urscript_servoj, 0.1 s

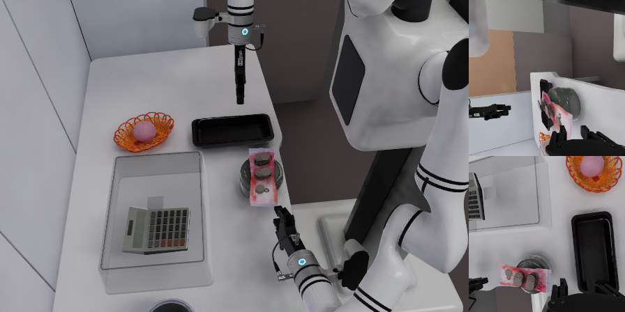R joints 40 79 -107 -110 -102 -95 243, 273 -156 208, 1 24 -97, -6 -97 -24, 37. L joints -12 -112 48 35 114 107 46, 216 142 99, 13 -93 -33, 4 34 -94, 30. Camera 360 596 855, -6 -65 -76, -100 10 0
servoj([0.6931, 1.3711, -1.8762, -1.9230, -1.7780, -1.6557, 4.2434]) # right
rq_move(103) # right
servoj([-0.2041, -1.9557, 0.8450, 0.6037, 1.9880, 1.8688, 0.8072]) # left
rq_move(132) # left

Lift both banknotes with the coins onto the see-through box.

servoj([0.6936, 1.3666, -1.8714, -1.9184, -1.7732, -1.6560, 4.2411]) # right
rq_move(104) # right
